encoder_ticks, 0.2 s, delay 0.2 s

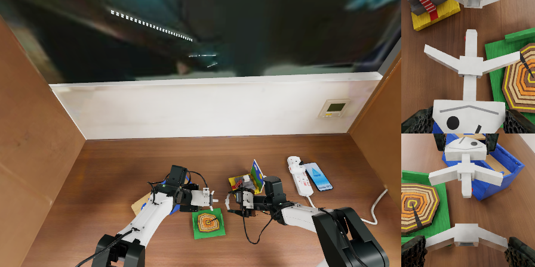R joints 12 95 34 18 -55 -59, 300 -37 101, 22 90 -38, 94 -8 34, 61. L joints -15 84 53 -33 26 78, 302 95 120, 27 -52 -81, -94 5 -35, 51. Camera -49 68 882, 69 2 -72, 0 -100 -3
2190,3125,2440,2248,1418,1374,61,1872,3007,2651,1671,2344,2939,51

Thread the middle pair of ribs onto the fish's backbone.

2213,3126,2445,2272,1420,1402,50,1870,3015,2658,1666,2358,2947,41
